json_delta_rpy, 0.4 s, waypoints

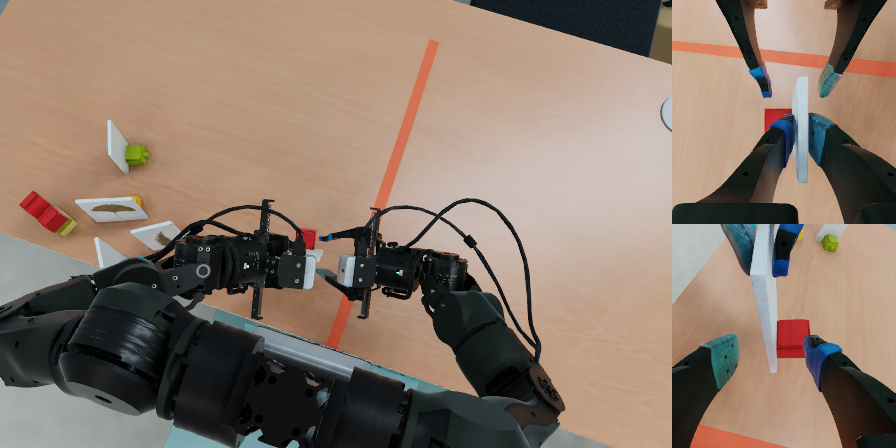R 211 46 117, -4 92 -39, 92 18 35, 42. L 189 79 155, 40 -50 -77, -92 -19 -35, 5. Camera 21 -35 1050, 25 8 -96, 31 -95 0

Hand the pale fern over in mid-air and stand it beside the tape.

{"right": {"position": {"x": -1.5, "y": 19.4, "z": -10.3}, "rotation": {"roll": -0.8, "pitch": 0.4, "yaw": 0.4}, "grip": 0.00}, "left": {"position": {"x": 0.0, "y": -0.5, "z": 0.4}, "rotation": {"roll": -0.1, "pitch": 0.0, "yaw": 0.0}, "grip": 0.00}}
